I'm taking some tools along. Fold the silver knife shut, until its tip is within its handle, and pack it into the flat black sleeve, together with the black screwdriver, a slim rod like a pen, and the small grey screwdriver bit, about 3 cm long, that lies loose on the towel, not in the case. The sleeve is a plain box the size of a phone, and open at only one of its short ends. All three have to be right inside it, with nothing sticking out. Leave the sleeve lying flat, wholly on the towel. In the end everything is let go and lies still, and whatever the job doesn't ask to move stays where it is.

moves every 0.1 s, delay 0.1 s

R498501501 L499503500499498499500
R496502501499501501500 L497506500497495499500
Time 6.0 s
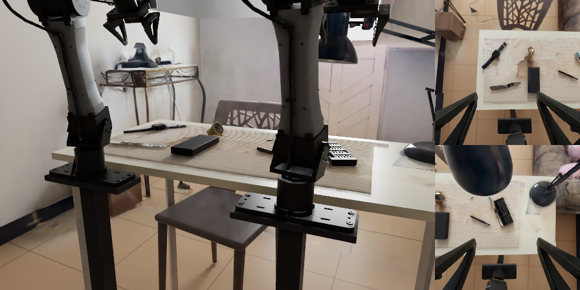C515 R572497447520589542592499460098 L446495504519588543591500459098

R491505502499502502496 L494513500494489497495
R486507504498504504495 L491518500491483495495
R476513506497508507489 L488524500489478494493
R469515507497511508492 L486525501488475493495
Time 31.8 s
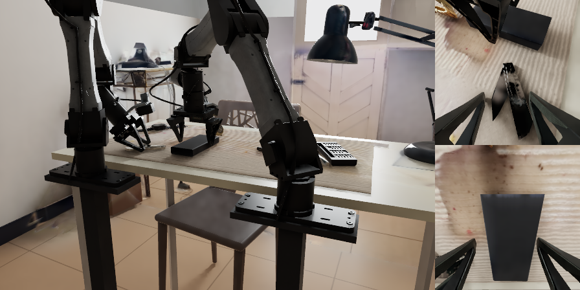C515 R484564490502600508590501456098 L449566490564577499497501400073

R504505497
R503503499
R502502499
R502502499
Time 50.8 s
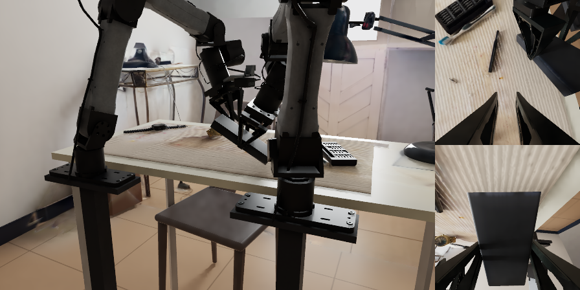C515 R515553450458589519469505405071 L515548479536588470436500423031

L540510498491512488500
L534512495492511489500
L528511491492510490500
L524510490493509491500
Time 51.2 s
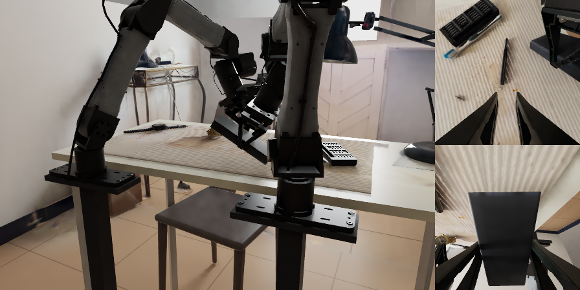C515 R515553450458589519469505405071 L526553481540583462430501428031

L519506491494507492500
L513506491495506494500
L508505490495505495500
L506506490495505496500
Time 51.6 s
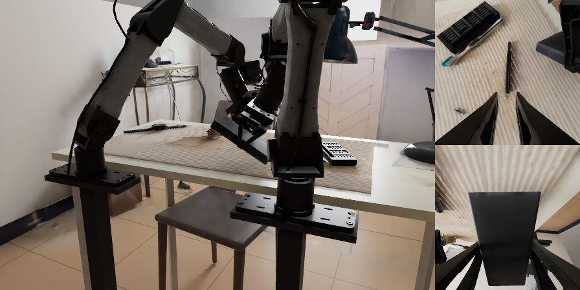C515 R515553450458589519469505405071 L529556481541581459428502431031

L505507489495504496500
L505508489494504496500
L505508489494504496500
L503511488494504497500
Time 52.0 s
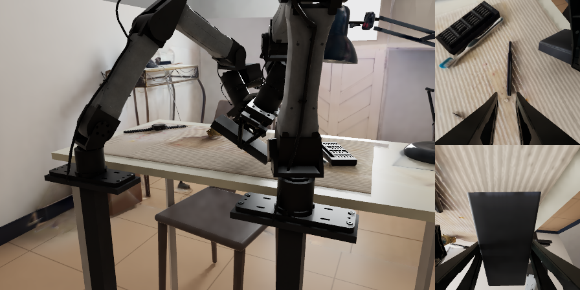C515 R515553450458589519469505405071 L530558481542580458427502432031

L502508488494504498500
L501505488495503498500
L501503488495503498500
L501502488495503498495
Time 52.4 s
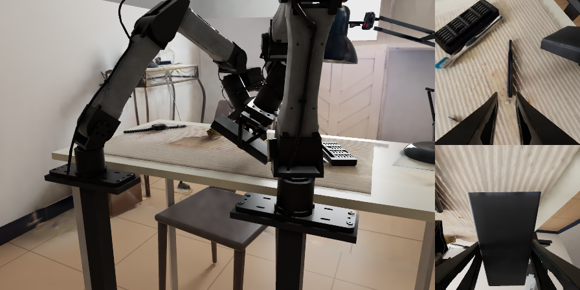C515 R515553450458589519469505405071 L531560481542580457426502432031

L500502488495503498500
L500502488494503499500
L499503489495502499500
L498503492496502500500
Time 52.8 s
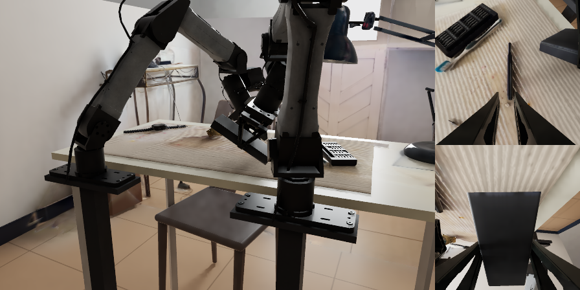C515 R515553450458589519469505405071 L531560480543578455425503434026

L497502494
L499500498
hold
hold
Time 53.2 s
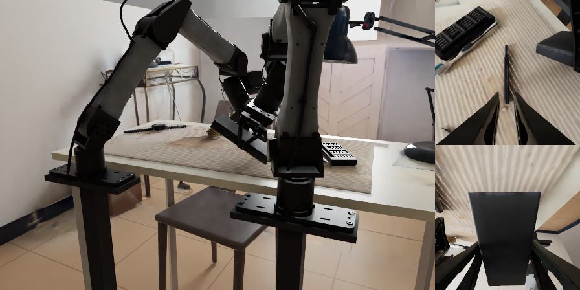C515 R515553450458589519469505405071 L531561478542577452424501435026

hold
hold
hold
hold
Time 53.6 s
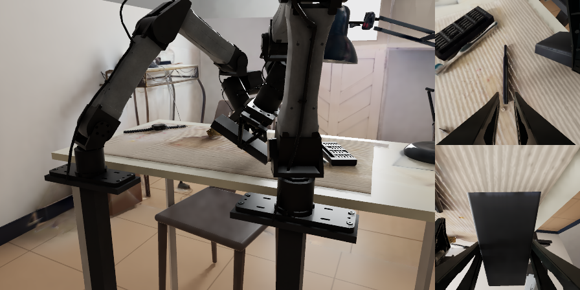C515 R515553450458589519469505405071 L531561478542577452424500435026

L502503500
L503506499
L505509498
L506510498
L505509500
L504508501
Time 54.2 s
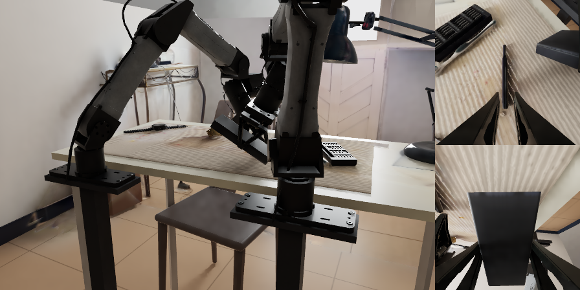C515 R515553450458589519469505405071 L532563477541577451423500436026

L504508501
L504508501
L503510500
L502510500
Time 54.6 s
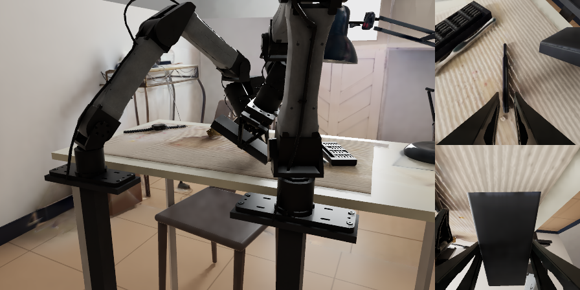C515 R515553450458589519469505405071 L532565476541577451423500436026

L501508501
L502505502
L502502503
L502502502
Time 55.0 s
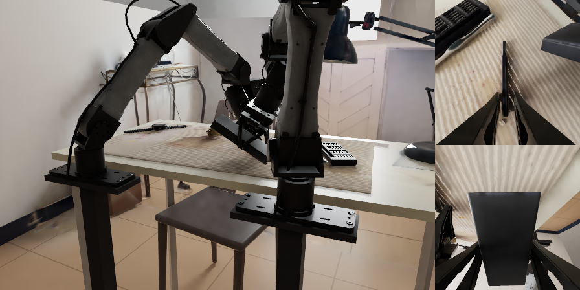C515 R515553450458589519469505405071 L532566476541577451423500436026

L501502502
L501502502
L500502501
L500502501
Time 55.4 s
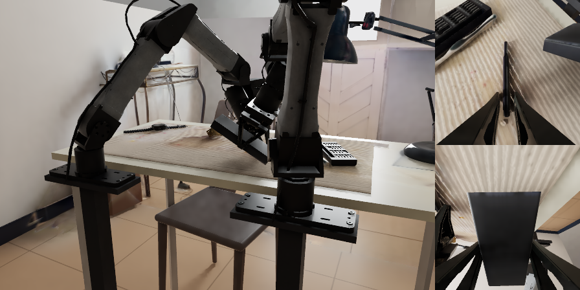C515 R515553450458589519469505405071 L533567476542577451424500435026

L499502501
L499502501
L499502501
L499501501
L499501501
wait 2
L499501501501500501474
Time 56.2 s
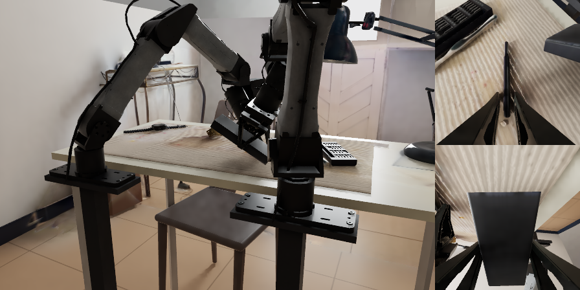C515 R515553450458589519469505405071 L533567476543576451424500435026

L499501501501500501474
L497501500501500502491
L497501500500500502491
L497501500500500502491
L497498500
L497494499
L494487502
L491481505
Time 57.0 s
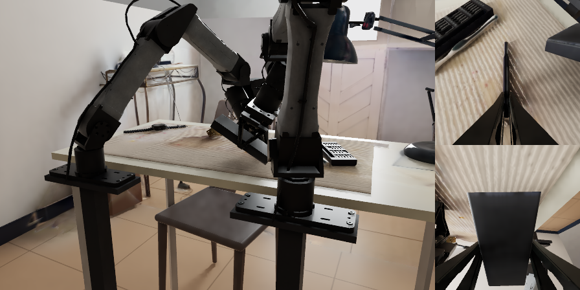C515 R515553450458589519469505405071 L533567476543576452424501435011

L483471509500499503490
L478462512502499502490
L469457514504496503490
L464453515507493503490
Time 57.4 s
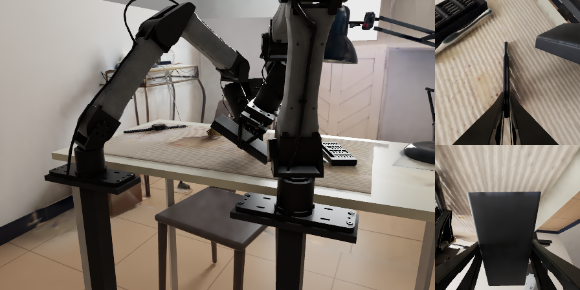C515 R515553450458589519469505405071 L528565477537579451425494434011

L466454511507492502490
L465458506507492503490
L464463504506491503490
L461466503505490504490
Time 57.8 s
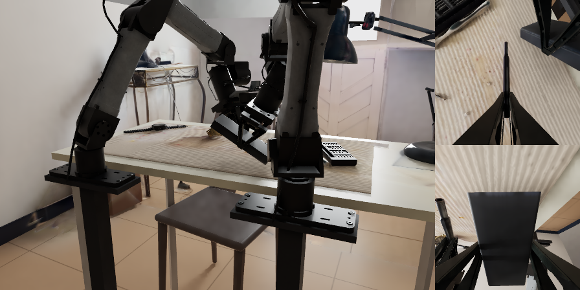C515 R515553450458589519469505405071 L514555480533586461431494428011

L471470504504492502490
L472468505504492502490
L470468504505491502490
L462466502505490504490
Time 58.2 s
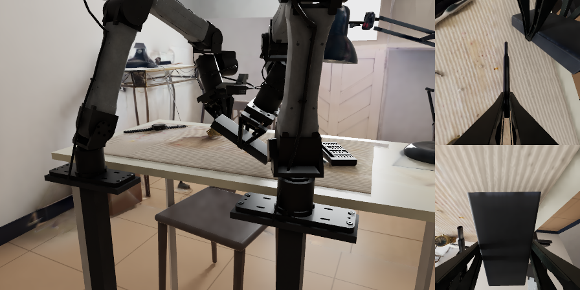C515 R515553450458589519469505405071 L505551482529590467436493424011

L471469502504492501490
L472468499504492501490
L470470496504491503490
L463468494505489504490
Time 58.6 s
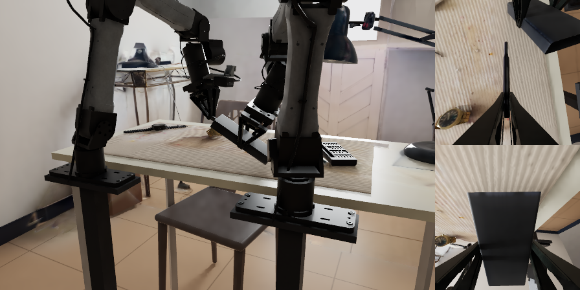C515 R515553450458589519469505405071 L495545483525593474442493419011

L472470496504491502490
L467465488505490503490
L461461479505488505490
L456455470507487506490
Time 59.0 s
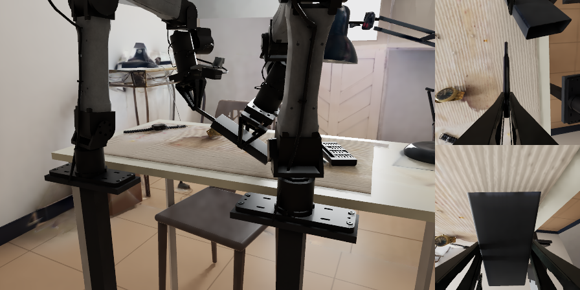C515 R515553450458589519469505405071 L484538481520596482450494414011

L456451466508486505490
L466458469508487504490
L474467474507488503490
L489480482505491501490
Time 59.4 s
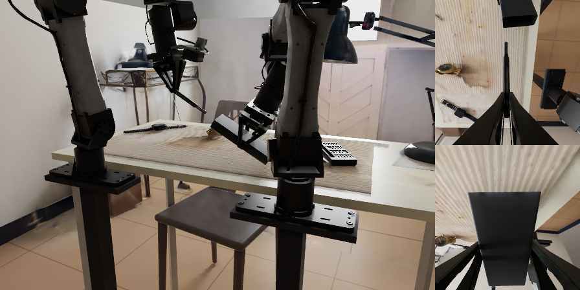C515 R515553450458589519469505405071 L471524472514599495461501408011

L500487489503493499490
L507492494503495498490
L510493495503496497490
L512494496503496496490
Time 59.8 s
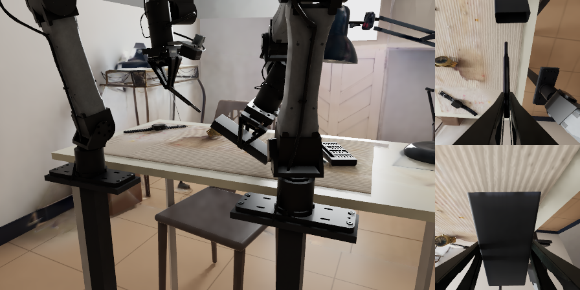C515 R515553450458589519469505405071 L470523469510600498465502406011

L512494497503496495490
L510494499502497495490
L508494500502498494490
L507494501502498494490
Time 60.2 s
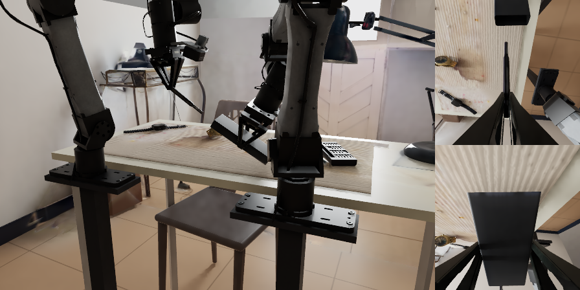C515 R515553450458589519469505405071 L471523468509600500467503406011

L507494501501499494490
L508493500501499494490
L508493500501500494490
L507493500501500494490
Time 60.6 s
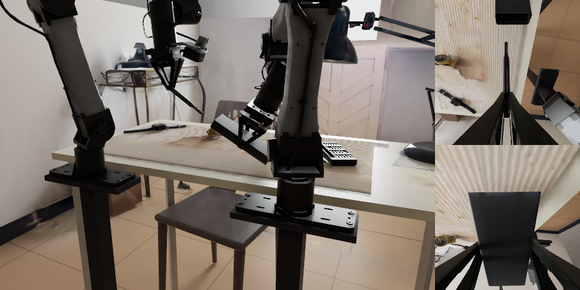C515 R515553450458589519469505405071 L471523468508600500467503406011

L506493499501500494490
L505493499501500495490
L503495499500500497490
L502497500
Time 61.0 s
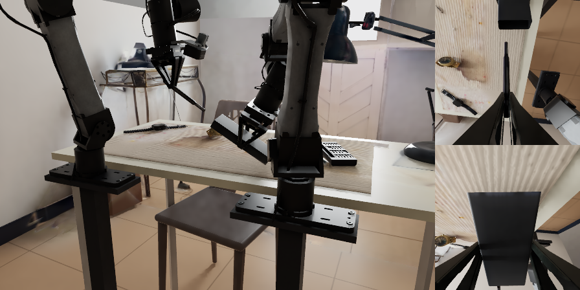C515 R515553450458589519469505405071 L472522468513599501468505405011

L502498500
hold
hold
hold
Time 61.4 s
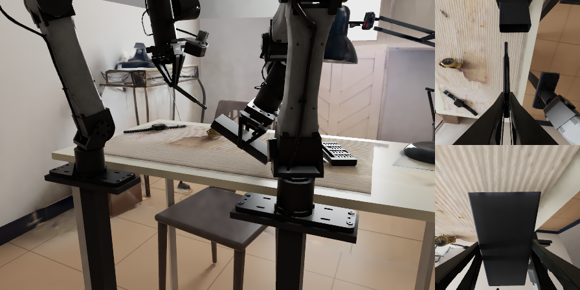C515 R515553450458589519469505405071 L473521468514599501468506405011

hold
L502503499
L504506499
L507508498500500500490
L508509498
L508512498
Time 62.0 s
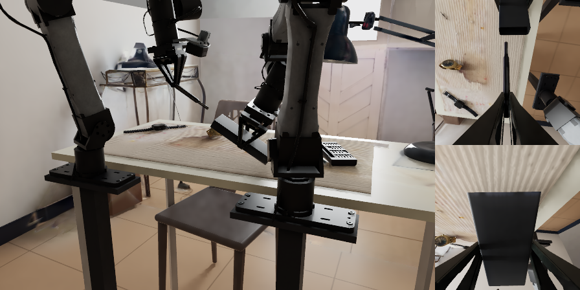C515 R515553450458589519469505405071 L475521467515599501467506406011

L507514498
L506514499499500501490
L506513499
L505511500
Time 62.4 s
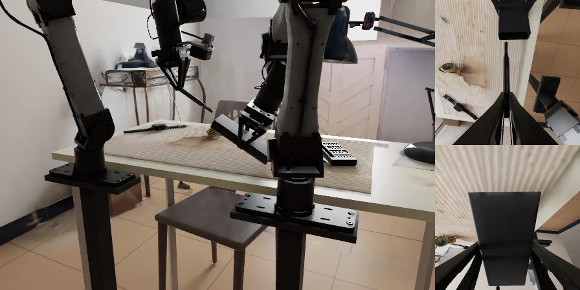C515 R515553450458589519469505405071 L477524466515599501467506406011

L505511499
L505512498499500500490
L504512498
L503510499
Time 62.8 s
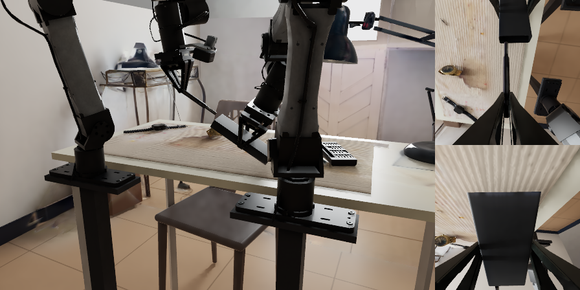C515 R515553450458589519469505405071 L479525466516599501467506406011

L502508500
L501507500
L500507499
L499507499
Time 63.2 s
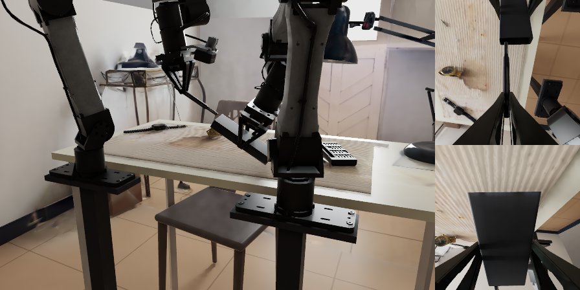C515 R515553450458589519469505405071 L479525466517599501467507406011

L499507499
L499506499
L499504499
hold
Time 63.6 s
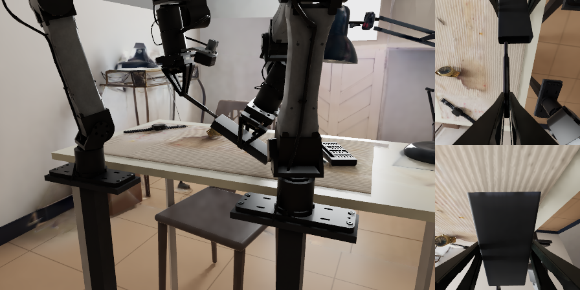C515 R515553450458589519469505405071 L479527466515599500467505406011

hold
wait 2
L502501499
L504502498
L505503498
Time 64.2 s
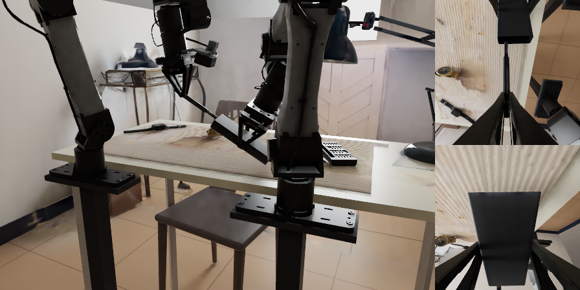C515 R515553450458589519469505405071 L480527465515599500467505406011

L506504499
L506504500
L506504501
L504503501
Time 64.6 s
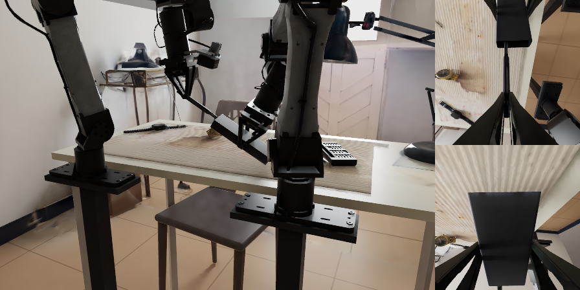C515 R515553450458589519469505405071 L481528465516599500466505406011

L502502501
hold
hold
hold
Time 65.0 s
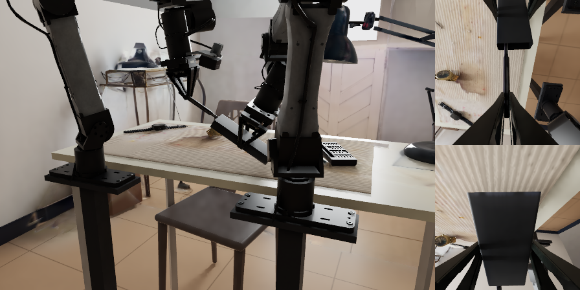C515 R515553450458589519469505405071 L482529465516599500467505406011

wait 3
L502502500
L505504499
L508506499
L509506499
L510506500
L510505500
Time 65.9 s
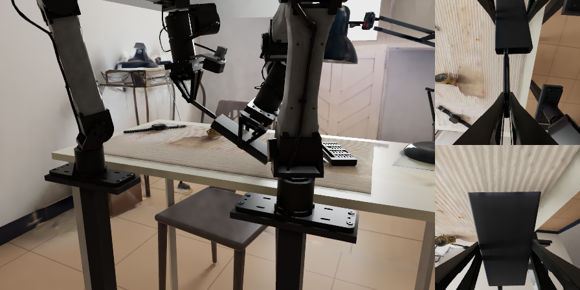C515 R515553450458589519469505405071 L485531463515599499466504406011

L511506500
L512507500
L513508499
L514509499
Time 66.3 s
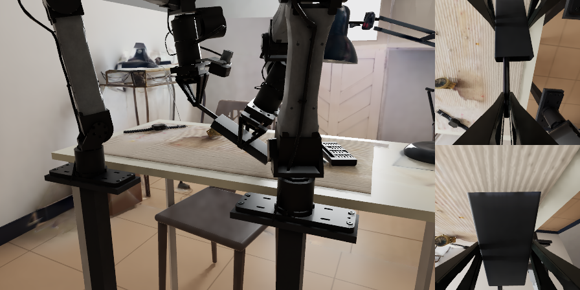C515 R515553450458589519469505405071 L488534462515599499466504406011

L515509499
L516509500
L512505501
L511505501
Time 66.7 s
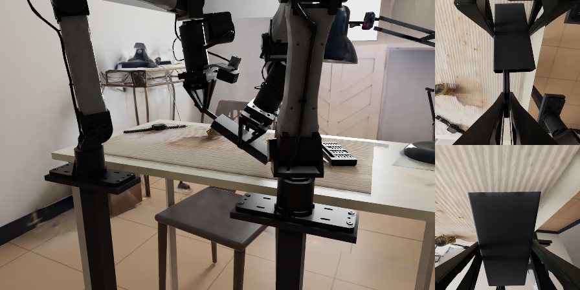C515 R515553450458589519469505405071 L493537460514599499466504406011

L510504501
L510504501
L507503502
L506502502
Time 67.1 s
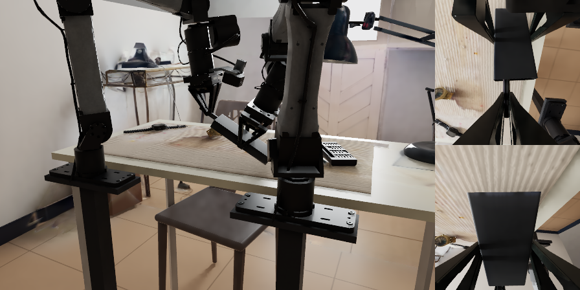C515 R515553450458589519469505405071 L495538460515599499466504406011

L507502502
L508503501
L509504501
L507502502
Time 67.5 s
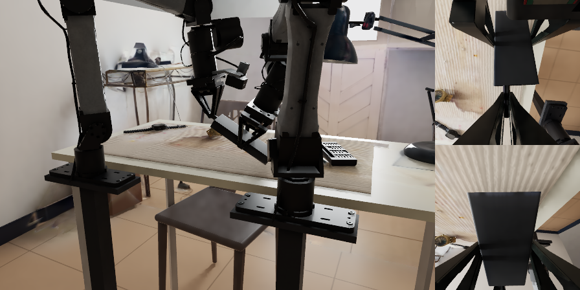C515 R515553450458589519469505405071 L497540459515599499466504406011

L505500503
L503498504
L502498503502499499514
L501498503501499499511
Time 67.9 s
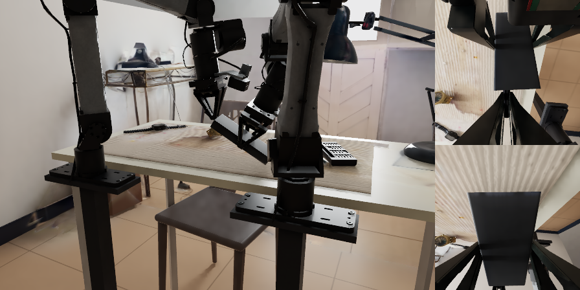C515 R515553450458589519469505405071 L498540459515599499467504406011

L501498502501499499509
L501498501
hold
hold
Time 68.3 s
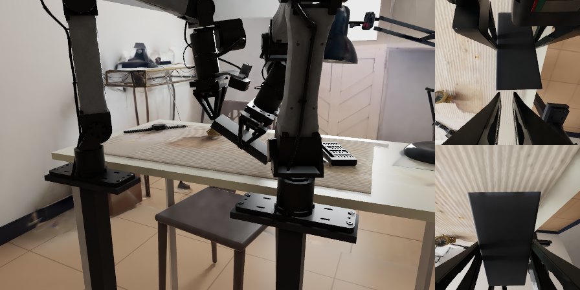C515 R515553450458589519469505405071 L498540460515599500467505406022

hold
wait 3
L500492500
L499487500
L504482506500498500500
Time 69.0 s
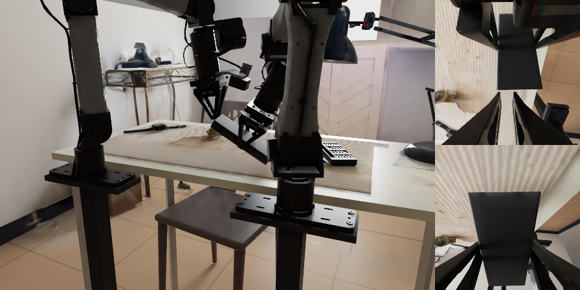C515 R515553450458589519469505405071 L499539460516599501468506406022

L507480513499495501500
L514492522498490502500
L517507529497487503500
L517518532496485504500
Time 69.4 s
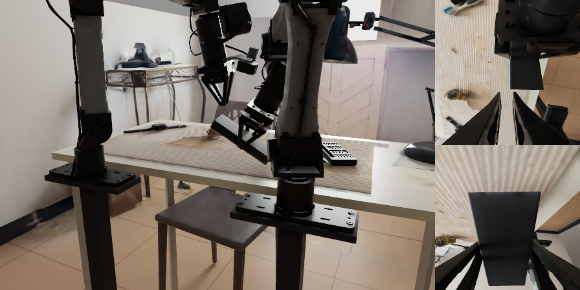C515 R515553450458589519469505405071 L505532464520598503472508404022

L511515522497489503500
L507507512499494500500
L501501505500497499500
L500500503
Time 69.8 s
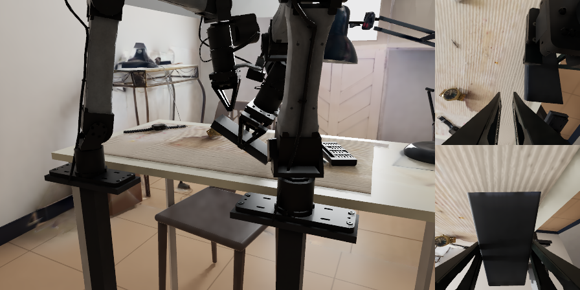C515 R515553450458589519469505405071 L509537470516599502482505402022

L499500503
L499500503
L499500503
L499500502
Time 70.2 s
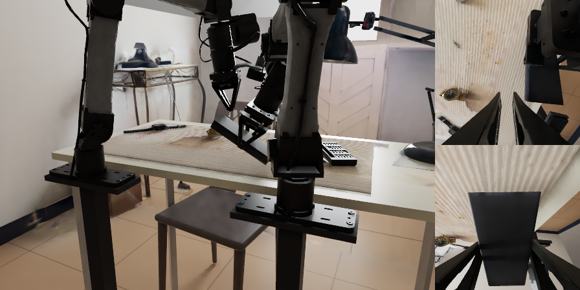C515 R515553450458589519469505405071 L509537471516599502482505402022

hold
hold
hold
L500501505499499500500
L501501510499497500500
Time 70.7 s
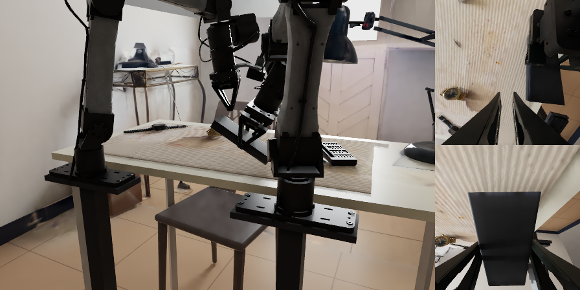C515 R515553450458589519469505405071 L509537471517599503483505402022

L503502520499494500500
L507503527499492500500
L512508534498489501500
L515511536497487501500
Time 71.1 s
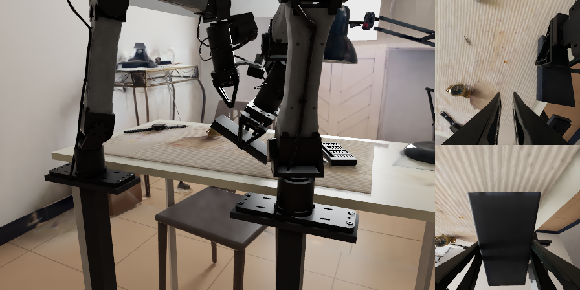C515 R515553450458589519469505405071 L510536479518598504491506401022

L515512530497488502500
L518515525496488502500
L523518522496487502500
L524519520496487502500
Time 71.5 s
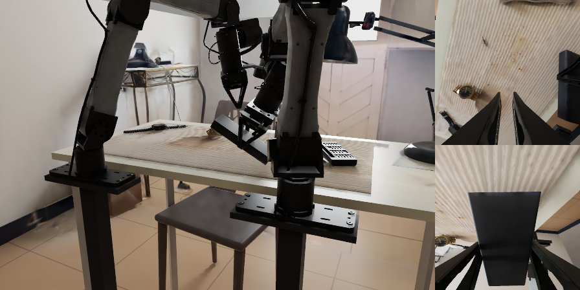C515 R515553450458589519469505405071 L516539490518598506504505400022

L525522521495487503500
L525523521495486504500
L523521520496487504500
L521524518496487504500
